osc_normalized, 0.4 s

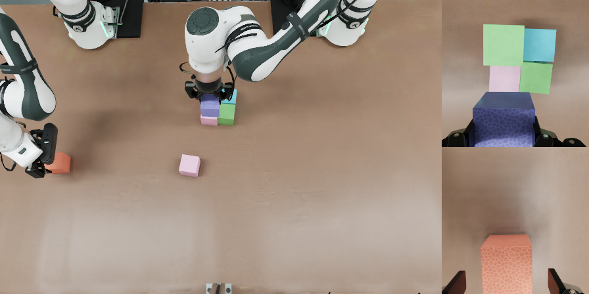R 567 -566 78, 0 -1 -100, 100 7 0, 88. L 407 -14 190, -1 1 -100, 6 100 1, 59. Camera 860 28 1034, -33 -1 -94, 0 100 -1

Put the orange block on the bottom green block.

[0.022, 0.003, -0.115, 0.001, -0.002, 0.011, -1.00, -0.027, -0.080, -0.181, -0.003, -0.003, -0.080, 0.58]
